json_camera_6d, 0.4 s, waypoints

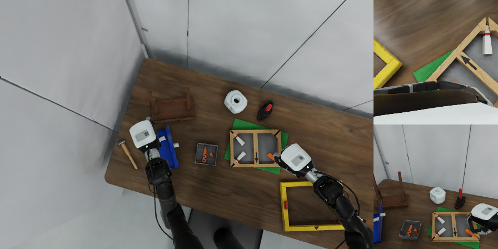R 378 158 1139, -31 38 87, -69 -72 8, 0, tips -50 146 164, -48 162 163, -38 120 98, -57 127 97, -78 130 93. L -131 17 1100, 31 -12 94, -25 -97 -5, 25, tips 61 129 171, 57 175 164, 42 123 105, 60 125 99, 80 126 100. Camera 1218, 0 -15 -99
{"right": {"position": [0.378, 0.158, 1.139], "rotation": [-0.661, 0.574, -0.484, -0.685, -0.724, 0.078], "gripper": 0.000, "thumb": [-0.050, 0.146, 0.164], "index": [-0.048, 0.162, 0.163], "middle": [-0.038, 0.120, 0.098], "ring": [-0.057, 0.127, 0.097], "little": [-0.078, 0.130, 0.093]}, "left": {"position": [-0.131, 0.017, 1.100], "rotation": [-0.918, 0.222, 0.328, -0.250, -0.967, -0.045], "gripper": 0.025, "thumb": [0.061, 0.129, 0.171], "index": [0.057, 0.175, 0.164], "middle": [0.042, 0.123, 0.105], "ring": [0.060, 0.125, 0.099], "little": [0.080, 0.126, 0.100]}}

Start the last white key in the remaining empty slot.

{"right": {"position": [0.378, 0.159, 1.138], "rotation": [-0.659, 0.575, -0.484, -0.687, -0.722, 0.078], "gripper": 0.000, "thumb": [-0.050, 0.146, 0.164], "index": [-0.048, 0.161, 0.162], "middle": [-0.038, 0.120, 0.098], "ring": [-0.057, 0.127, 0.097], "little": [-0.078, 0.130, 0.093]}, "left": {"position": [-0.114, 0.061, 1.175], "rotation": [-0.863, 0.415, 0.287, -0.414, -0.908, 0.066], "gripper": 0.031, "thumb": [0.061, 0.129, 0.171], "index": [0.057, 0.175, 0.164], "middle": [0.042, 0.123, 0.105], "ring": [0.060, 0.125, 0.099], "little": [0.080, 0.126, 0.100]}}
